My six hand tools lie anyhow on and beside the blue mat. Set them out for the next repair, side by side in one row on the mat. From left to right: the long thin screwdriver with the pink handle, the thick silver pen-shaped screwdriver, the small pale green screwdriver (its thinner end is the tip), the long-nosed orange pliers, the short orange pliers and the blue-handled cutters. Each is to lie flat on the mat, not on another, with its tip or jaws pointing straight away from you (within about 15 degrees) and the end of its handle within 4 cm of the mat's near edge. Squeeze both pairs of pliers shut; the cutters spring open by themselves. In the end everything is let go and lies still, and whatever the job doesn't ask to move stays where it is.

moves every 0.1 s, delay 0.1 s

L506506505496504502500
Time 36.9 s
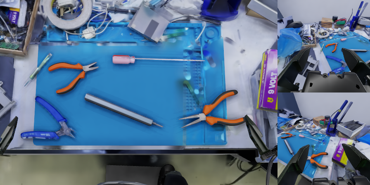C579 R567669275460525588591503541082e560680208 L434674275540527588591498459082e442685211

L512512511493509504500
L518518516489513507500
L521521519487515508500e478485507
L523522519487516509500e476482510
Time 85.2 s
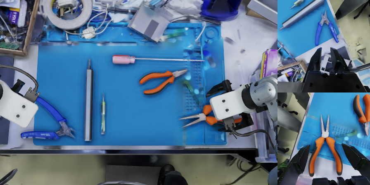C579 R550709276450585484471501596080e571654241 L441692276522597486450499414021e425634238

R501509498
R502510498
R503512497
R503509496
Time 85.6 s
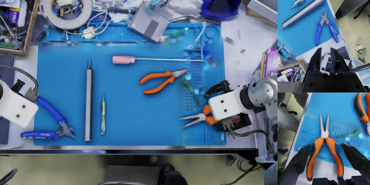C579 R550711277449585484471500596080e570655242 L441692276522597486450499414021e425634238

R503506496
R500500500500500500500
hold
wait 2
R501501500500500500460
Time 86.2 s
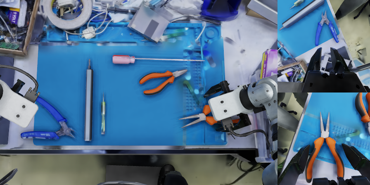C579 R550711277449585484470500595080e570655242 L441692276522597486450499414021e425634238

R501501500500500500460
R500501501501500500460
R500501499500500500460
R500501499499500500460
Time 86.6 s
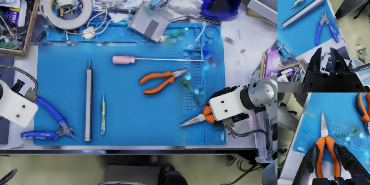C579 R550711277449585485470499595047e570655242 L441692276522597486450499414021e425634238

R500501499499500500460
R500489499
R499477499
R497479499
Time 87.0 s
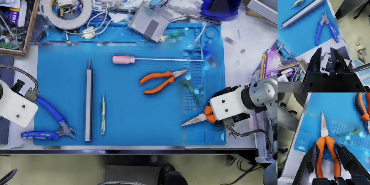C579 R551708276450585484471501596047e570654242 L441692276522597486450499414021e425634238

R495488501
R496494503
R498495503
R498495503
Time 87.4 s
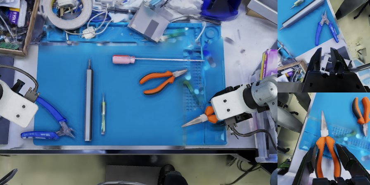C579 R550706276450585483470501596047e572652241 L441692276522597486450499414021e425634238

R498496502
R499497502
R500498501
hold
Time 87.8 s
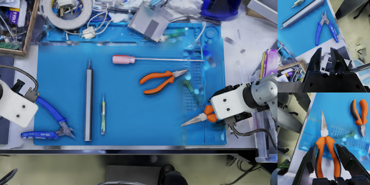C579 R550705277449585484470500595047e572652241 L441692276522597486450499414021e425634238

hold
hold
R491500500500506500490
R482501500500512499490
R471503498500518499490
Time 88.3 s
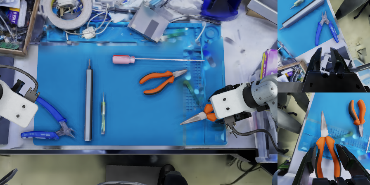C579 R548705277449585488477499597047e573651239 L441692276522597486450499414021e425634238

R465505497499520500490
R464505497498522500490
R465505497498522500490
R467505497498523499490
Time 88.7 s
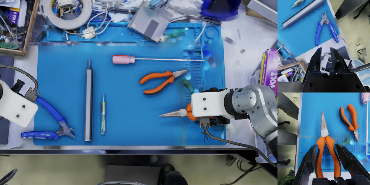C579 R536705277447585502502499600047e576649236 L441692276522597486450499414021e425634238

R468505497498523499490
R467504497499522499490
R468503497499522499490
R468502498499522499490
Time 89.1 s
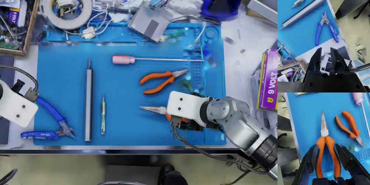C579 R524707276450585515529501596047e573653238 L441692276522597486450499414021e425634238

R472502498499521499490
R482502498499515498490
R488502498500512498490
R488502500501511498490
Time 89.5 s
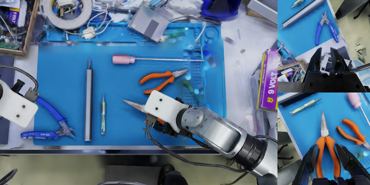C579 R515707276455586524548501588047e567660241 L441692276522597486450499414021e425634238

R486501499500510500490e481523502
R489501500500508499490
R495501500501506499490
R499503500501503499490
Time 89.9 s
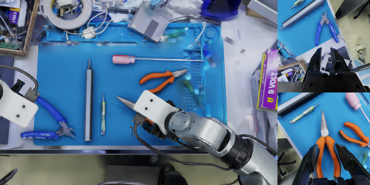C579 R510707276457586528557501582047e563666242 L441692276522597486450499414021e425634238

R501506500e503497500
R498508500e504495501
R497510499
R495509498
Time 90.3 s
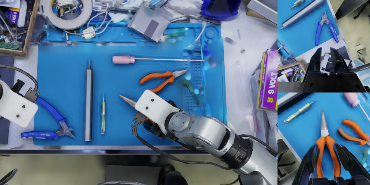C579 R511710276459586529558501581047e563665242 L441692276522597486450499414021e425634238

R497505499
R498503500
R498502499
R498501499
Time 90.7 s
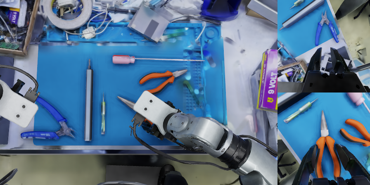C579 R511711276458586529558501582047e563665242 L441692276522597486450499414021e425634238

R498501499
R498501499
R498501499
hold
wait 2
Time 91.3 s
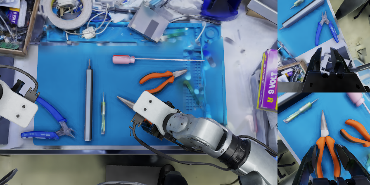C579 R511711276458586529558500582047e563666242 L441692276522597486450499414021e425633238

R499501498499500500521 L510502499500500500540
R500501499499500500521 L519503499500500500540
R504492499499498499517 L532505498500501500535
R509484500499497499500 L538506498500501500516
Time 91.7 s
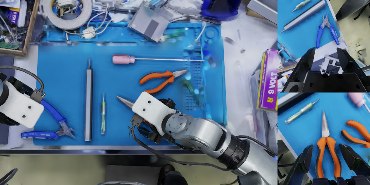C579 R510711276458586529557500582067e563665242 L446693276522597486450499413065e425633239

R508484500500497499500 L529504498500500500506
R512485499499493499500 L529504499
R519486499499489498500 L534504500
R525484501499487497500 L543505499
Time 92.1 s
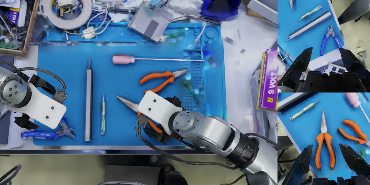C579 R516705275458588524551501586067e567660242 L458695275522597486450499414070e427633242

R514490499499490499500 L528503499
R515490500499490499500 L528503499
R521489499499488498500 L533503499
R529486502501486497500 L542504498
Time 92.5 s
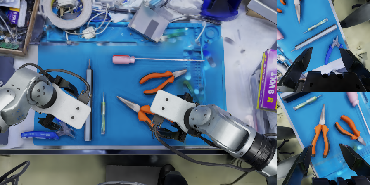C579 R523702275457589516539502592067e572651241 L470697275522596485449498414070e431634247

R518490502501490498500 L527502499e511507513
R518490502501490498500 L527502500e512508513
R523488502500488497500 L532502502
R530485504501487496500 L541502502
